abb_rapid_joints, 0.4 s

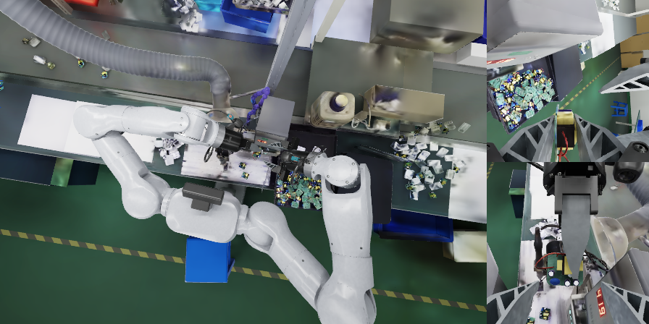R joints -57 48 67 -127 93 -2 69, 234 -157 485, 13 77 -63, 99 -8 11, 50. L joints -11 -43 -12 -129 166 10 42, 237 -123 459, -1 -84 -55, -13 -54 83, 16. Camera 124 -97 1142, 10 2 -100, 23 -97 0
T_ROB_R: MoveAbsJ [-56.7,48.1,66.9,-127.5,93.3,-2.4,69.3], vmax, fine, tool0;
T_ROB_R: g_MoveTo 49.8;
T_ROB_L: MoveAbsJ [-11.3,-43.3,-11.9,-129.4,165.7,10.4,42.4], vmax, fine, tool0;
T_ROB_L: g_MoveTo 15.8;

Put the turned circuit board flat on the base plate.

T_ROB_R: MoveAbsJ [-59.2,47.1,68.6,-132.9,92.9,-2.7,62.2], vmax, fine, tool0;
T_ROB_R: g_MoveTo 50.2;
T_ROB_L: g_MoveTo 0.7;
